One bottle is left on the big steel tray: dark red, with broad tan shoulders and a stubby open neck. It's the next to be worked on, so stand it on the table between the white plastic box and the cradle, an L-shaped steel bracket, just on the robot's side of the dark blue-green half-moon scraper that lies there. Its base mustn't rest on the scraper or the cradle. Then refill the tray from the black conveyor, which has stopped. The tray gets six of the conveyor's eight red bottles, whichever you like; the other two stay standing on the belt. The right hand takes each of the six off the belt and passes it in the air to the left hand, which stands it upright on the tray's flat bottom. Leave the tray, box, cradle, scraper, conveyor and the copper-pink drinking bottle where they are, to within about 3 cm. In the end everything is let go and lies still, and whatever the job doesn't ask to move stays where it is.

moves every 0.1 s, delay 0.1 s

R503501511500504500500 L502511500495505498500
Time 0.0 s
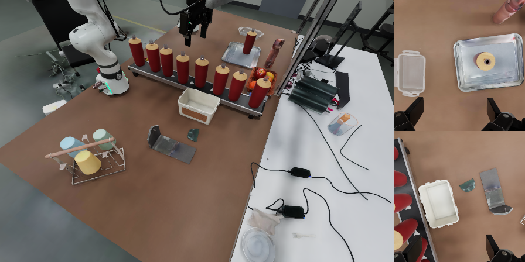C554 R500579406499600498440498420089e395527460 L626579646504600497454499411089e517527702

R507503522500508500500 L503521500490510496500
R511505536500513500500 L503530500485514495500
R514506546500516500500 L499533504483516495500
R511505539500514500500 L494524507487512496500
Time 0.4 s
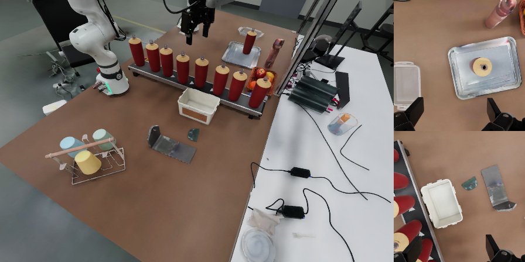C554 R502580411499600499434498425089e395527461 L629585644506599488445493417089e516526703

R509505539500515499500 L492522507487512495500
R509505539500516499500 L492521504486513494500
R506504532499514499500 L493517502488511495500
R507503537499514498500 L494520504487512495500
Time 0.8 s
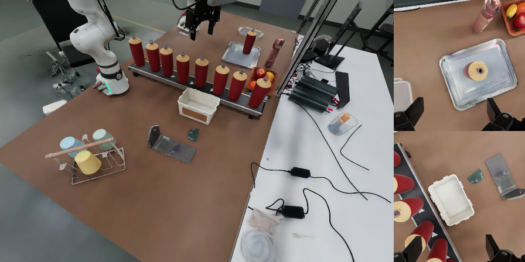C554 R506582423498600499424498435089e396527462 L630594645507596474434485426089e512525706

R508503540499516498500 L495522503486513495500
R505502534500513498500 L496517502488511495500
R505503537500514499500 L497520503487511495500
R506503540500516499500 L497521502486512494500
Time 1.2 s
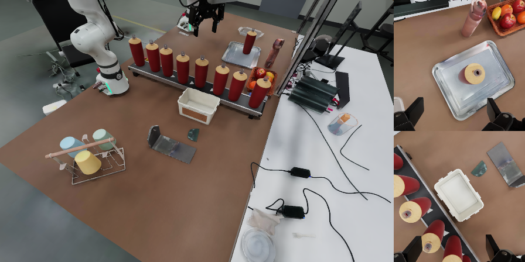C554 R510583433498600499416498446089e396527464 L630601645506592462425479437089e511525707

R505502533500514498500 L497516501488510495500
R507503537500515498500 L499519503487511494500
R508504540500516498500 L500521501486513494500
R506503534500514499500 L501518500488511494500
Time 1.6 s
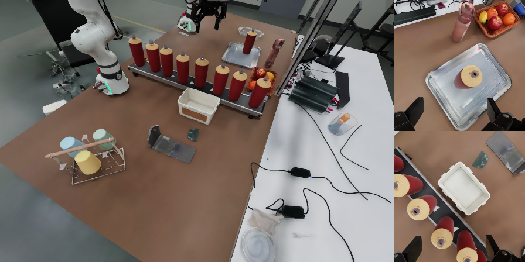C554 R512585443498600499409498458089e397527466 L630608645505586449417475450089e511525708

R508504538500514499500 L504522501488511495500
R510505540500516499500 L506525499486512494500
R510505533500513499500 L505520499488510495500
R512506536500514499500 L505524500487511496500
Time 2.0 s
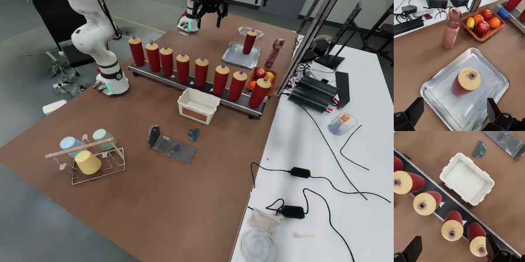C554 R514585455498600499404498471089e397527467 L630615645502579438411474463089e514526708

R514506538500516499500 L504524499486513496500
R512505531500514499500 L503518499488511496500
R514505535500514499500 L505520499487512496500
R516504538500516499500 L506521498485514495500
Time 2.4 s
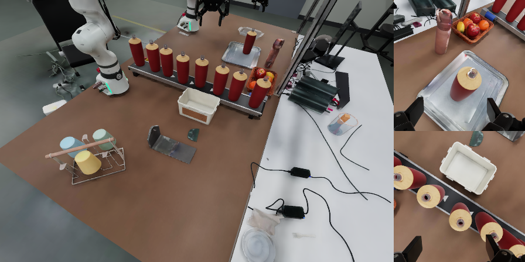C554 R517588465498600500401498484089e399527469 L630623646498571430406474477089e521528707

R515502531500513499500 L506515497487512496500
R517502535500514499500 L510518498486512495500
R519501537500516499500 L511520497485513495500
R517500530499514499500 L510515497487511496500
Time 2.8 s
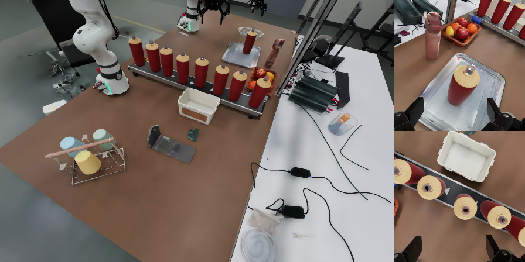C554 R519589476499600500400499498089e401528470 L630630646491562422403476492089e529531706

R518501534499514499500 L511519498486512495500
R520502536499515499500 L512521498485513495500
R518501529498513499500 L511516497487511495500
R519502533498514499500 L512519497486512495500
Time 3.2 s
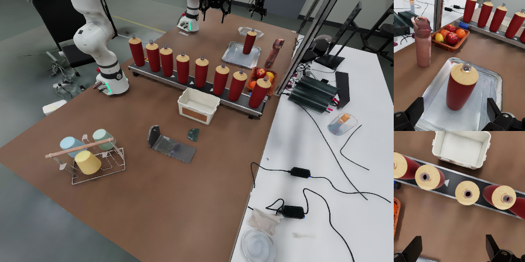C554 R522591487499600502401498512089e405529471 L630637646483553417402480507089e539536706

R520502536498516499500 L511521496484513495500
R518501530498513499500 L510516495486511496500
R519501533498514499500 L510519494485512496500
R519501536499516499500 L510521492484513495500
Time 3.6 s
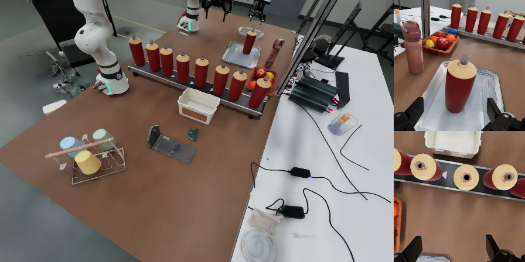C554 R526592497499600501403499525089e409531473 L631645646474544414403485521089e550544706

R517500529499514499500 L509515492486511495500
R518501533498511500500 L508518490485512495500
R518501536498510500500 L506520488484513495500
R516500530498508500500 L506515489486511496500
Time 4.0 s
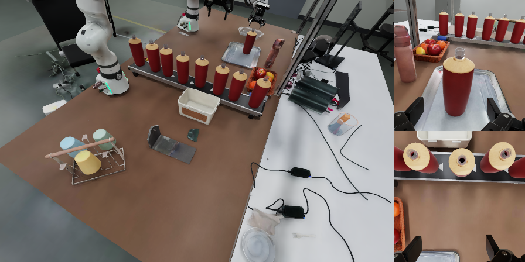C554 R530594507500600502407499537089e414534475 L631651644465534413406492534089e559554707

R515501530498505500500 L503521485490507497500
R514500527498503501500 L500524481493504498500
R513500526 L497524479495503498500
R511498520 L498516482497501499500
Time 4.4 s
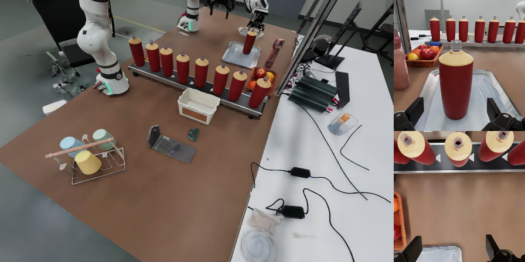C554 R533595517500600501409500541089e420538478 L630659640459527413409497542089e566563707

R508498512 L500514483
R506497504 L501511483
R503496499 L501510483
R502495498 L500509483
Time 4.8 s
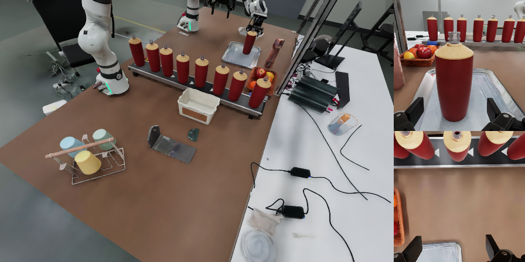C554 R535596521500600501409499541089e423541480 L628664636458526413410497543089e567566706

R501495498 L500508485
R501496500 L500507487
R501499502 L500507488
R501501502 L500506489
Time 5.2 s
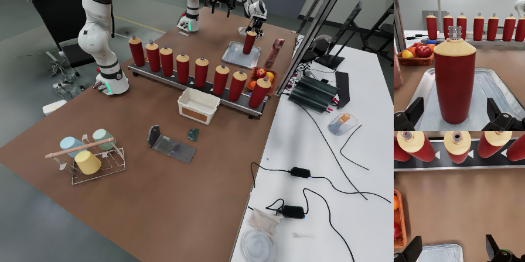C554 R535594520499600500409500542089e424541480 L627667633458526413410497543089e568568704

R501502501 L500506489
L500505490
L501503492
L502501494
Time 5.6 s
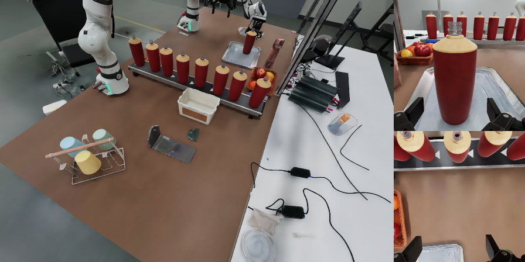C554 R536595521499600500409499542089e425542480 L627669631458526413410497543089e568568704

L502500495
L502500495
L502500495
L501500496
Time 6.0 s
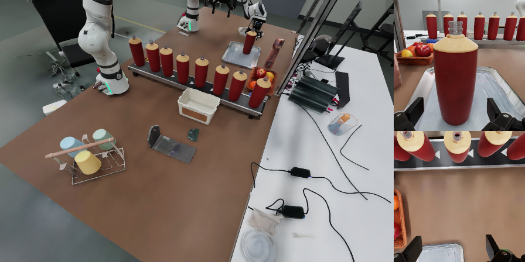C554 R536595521499600500409499542089e425542480 L627669631458526413410498543089e568568703

L500500497
hold
hold
hold
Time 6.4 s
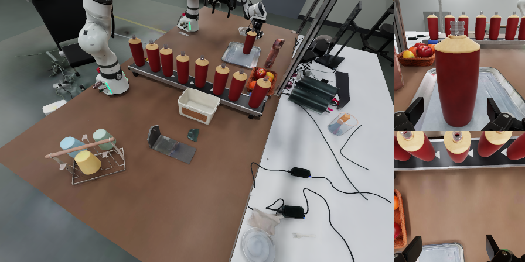C554 R536595521499600500409499542089e425542480 L627669629459526412409499542089e568568703

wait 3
L495496490
L490493480
L485492471
L483492469
L484492473
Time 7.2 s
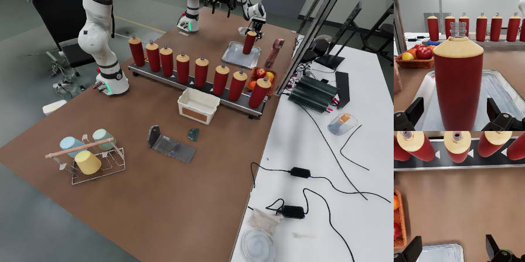C554 R536595521499600500409499542089e425542480 L625669624459525412409499542089e568568701

L489493484
L491494489
L493494492
L493495492
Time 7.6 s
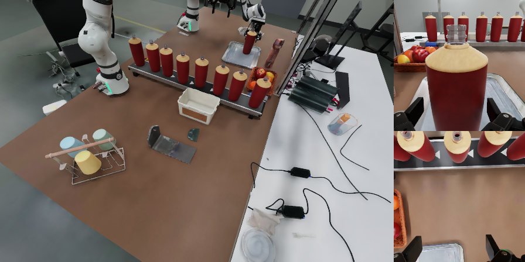C554 R535595521499600500409499542089e425542480 L622668617459526413409499542089e566566698

L494495491
L494495491
L494495491
L494495491
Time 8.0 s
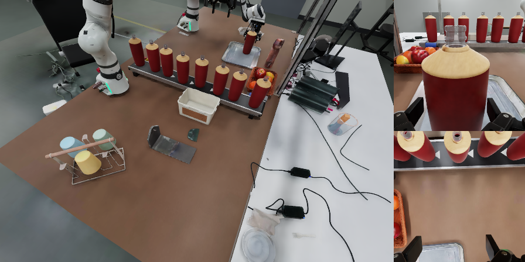C554 R535595521499600500409500542089e425542480 L620668615459525412409499542089e566565698

L495495492
L496495495
L497495498
L498495499
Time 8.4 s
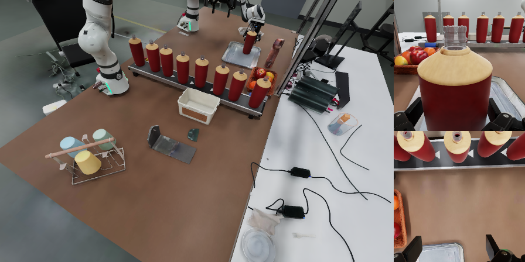C554 R535595521499600500409499542089e425542480 L619668613459526412409499542089e565565697

L499495500
L499494500
L499495500
L499496500
L499498500
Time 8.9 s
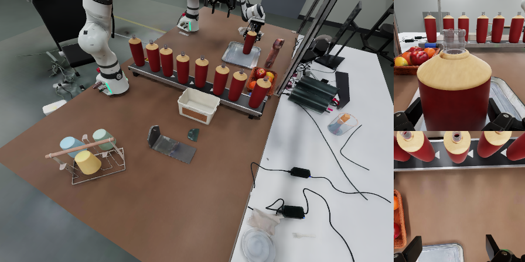C554 R535595521499600500409499542089e425542480 L619667613459526412409499542089e565564697

hold
hold
hold
hold
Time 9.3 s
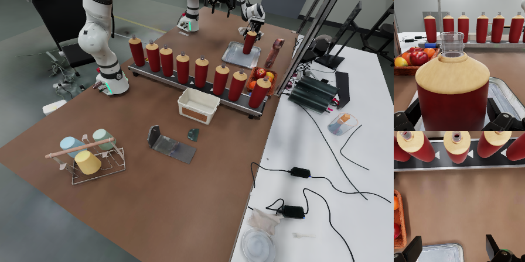C554 R535595521499600500409499542089e424541480 L619667613459526412409499542089e564563697

hold
R501500501501500499471 L501501500499500500460
R501500501501500499471 L501501500499500500460
R501500501501500499472 L501501500499500500460
R501500501501500500487 L500501500500501500460
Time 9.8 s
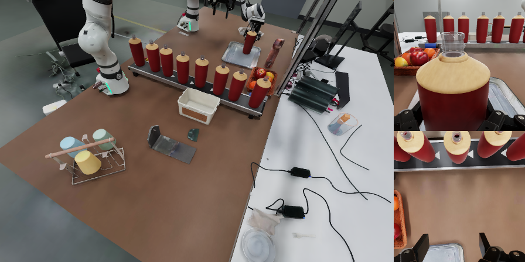C554 R535595521499600499409500542066e424541480 L619666613459526412409499542078e564563697

L500501500500501500460
L500501500500501500460
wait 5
L494490492
L487479485
L486476484
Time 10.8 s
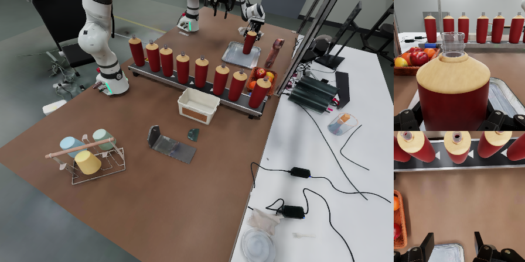C554 R535595520500600500409500543060e424541480 L619666612459526412409499542077e564563697

L480467480
L477459478
L475452477
L472450475
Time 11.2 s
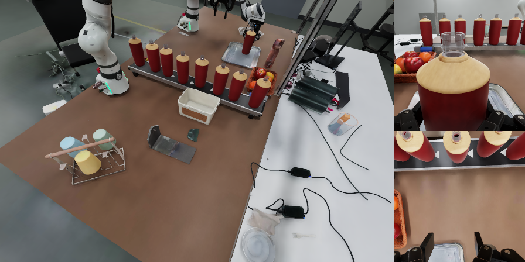C554 R535595521499600500410499543060e424541480 L614662605457526414411500545077e562560695

L470451473500497501490
L469455473500496501490
L467460472500496501490
L466464471501496501490
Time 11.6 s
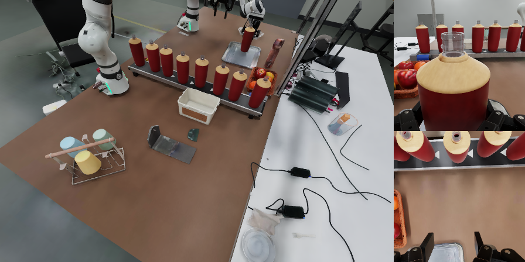C554 R535595521499600500409499542060e424541480 L607653596457526414411501545077e555553693

L467466471501497501490
L466469470500497501490
L466470469500497501490
L467473470500497501490
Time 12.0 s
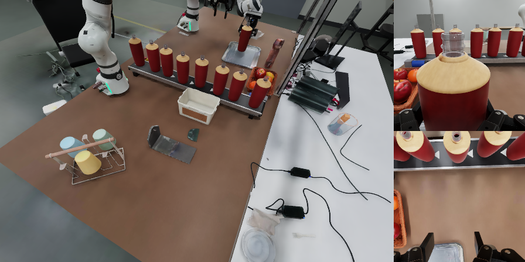C554 R535595521499600500409499542060e424541480 L597648586457526414411501545077e550548691

L467474470500497501490
L467474469500497501490
L468475470500497501490
L468475469501497501490
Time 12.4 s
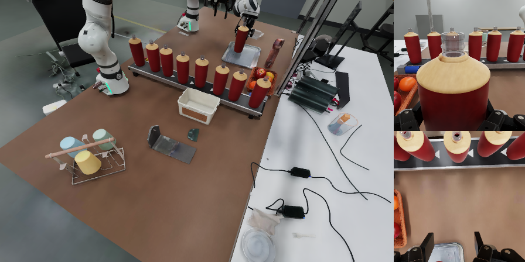C554 R535595521499600500409499542060e424541480 L587645576457526414411501545077e545545688

L468475469501497501490
L468474470500497501490
L468474469500497501490
L468474469500497501490
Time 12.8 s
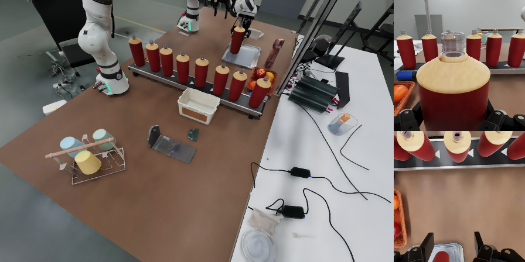C554 R536595521500600500409499542060e424541480 L578642565457526414411500545077e541543685

L469475470500497501490
L469475470500497501490
L469475470500497501490
L470474470500497501490
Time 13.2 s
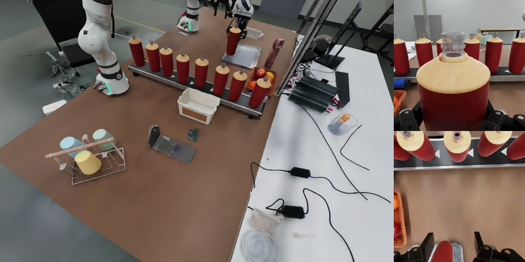C554 R536595521500600501409499542060e424541480 L568640555457526414411500545077e538542681

L470474469500497501490
L471473467500497501490
L473473466500497501490
L474472464
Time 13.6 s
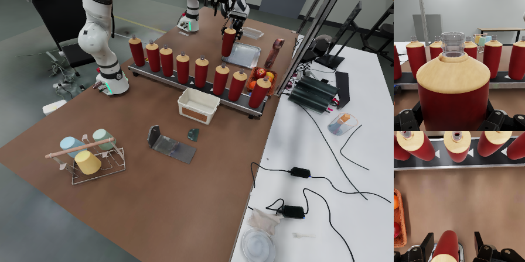C554 R536595521500600501409499542060e424541480 L557638545457527414410500544077e535542678

L474472463499497501490
L475473463499497501490
L474474462499497501490
L475476461499497501490
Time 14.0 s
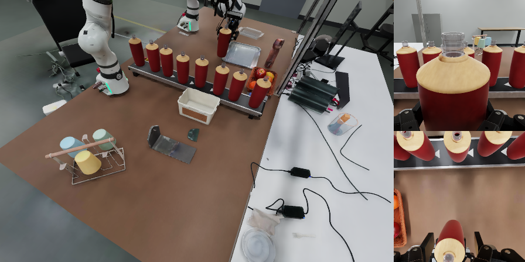C554 R536595521499600501409499542060e424541480 L548634536458528414410500544077e531542675

L478478462498498501490
L485481469498498502490
L490483472498497502490
L494484475498497502490
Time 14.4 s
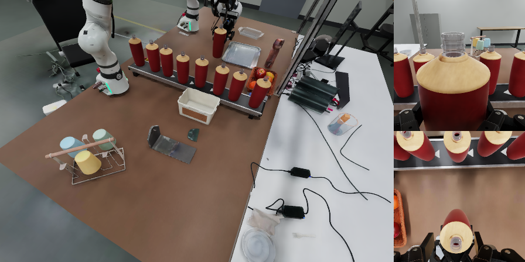C554 R535595521499600500409499542060e424541480 L539632527457528414411501545077e529542672

L494483477498497502490
L494482478498497502490
L495482480498497502490
L496483482499497502490
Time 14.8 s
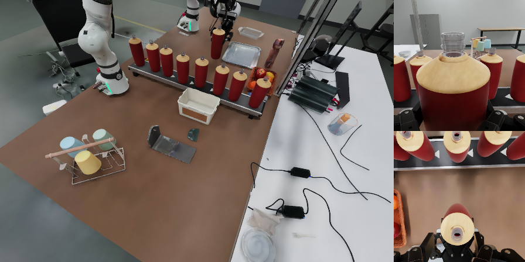C554 R535595521499600500409499542060e424541480 L536631523458528414410501544077e529544669

L497483484499497502490
L498483485499497502490
L498483485498498502490
L498484486498498502490
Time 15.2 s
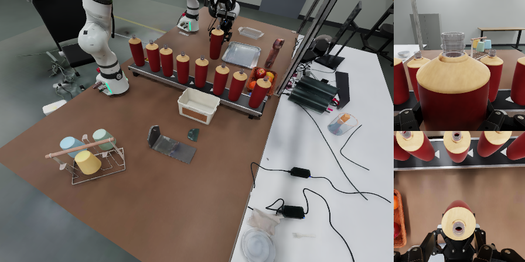C554 R535595521499600500409499542060e424541480 L534630520458528414410500544077e528544668

L500485487498497502490
L502485489499497502490
L503485491499497501490
L503484491498498501490
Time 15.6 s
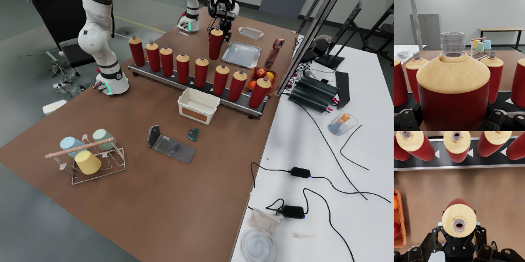C554 R535595521499600500409499542060e424541480 L533630519458528414410500544077e528545667

L503484492498498502490
L502485492498498502490
L502487493
L501491496
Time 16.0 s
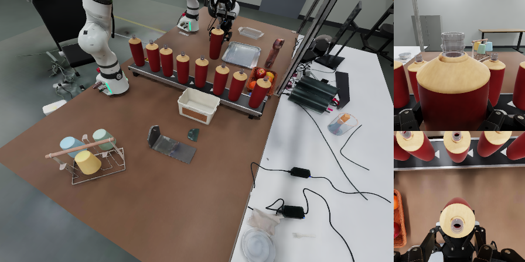C554 R535595521499600500409499542060e424541480 L533628518458526413410500543077e528545667

L500495499
hold
hold
hold
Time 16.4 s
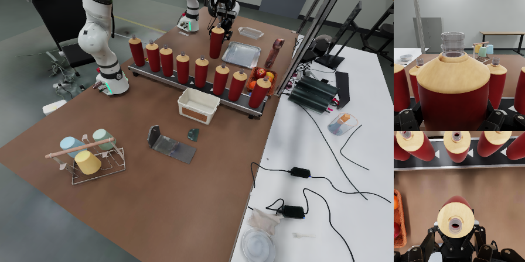C554 R535595521499600500409499542060e425541480 L534627516459525412409499542077e528545667

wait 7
R500509499
R500516499
R499518499
R500521500
R500520500
R499518500
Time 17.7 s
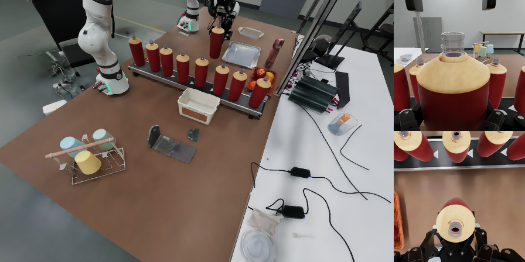C554 R535599521498600500409498542060e425542480 L534627517459525412409500542077e528545667

R499516500
R498515500
R498513499
R498513499
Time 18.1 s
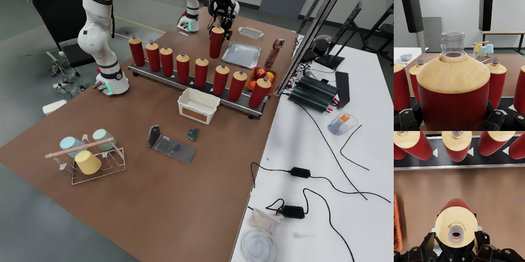C554 R536603521498600500409498542060e425542480 L534626517459526412409500542077e527544668

R497511499
R497508499
R497505499
R497503499
